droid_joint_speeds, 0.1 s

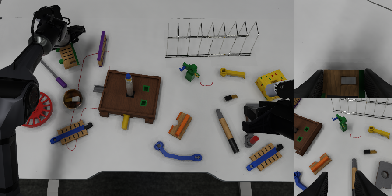R joints -11 52 -44 29 53 -33, 245 -253 254, 60 33 -73, 31 -94 -16, 33. L joints -7 139 -112 18 42 -41, 577 298 44, 44 17 -88, 40 -92 2, 49. Camera -7 -10 853, 42 1 -91, 2 -100 -1

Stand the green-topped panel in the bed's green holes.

[0.24, 0.20, -0.23, -0.39, -0.11, 0.02, 0.67, -0.02, -0.23, 0.10, -0.52, 0.08, 0.32, 0.93]
